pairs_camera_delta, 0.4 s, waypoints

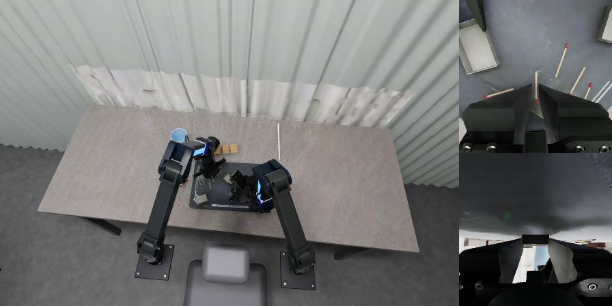R 15 141 1228, -61 -26 75, -69 64 -34, 31. L -84 119 1239, 11 62 78, -86 45 -24, 8. Camera 1161, 0 -48 -88

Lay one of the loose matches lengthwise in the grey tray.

R: position x=+0 y=+1 z=+2 rotation rx=-0.4 ry=+0.1 rz=-0.2 grip=-10 | L: position x=+2 y=-4 z=-6 rotation rx=+0.0 ry=-0.3 rz=+0.2 grip=-8
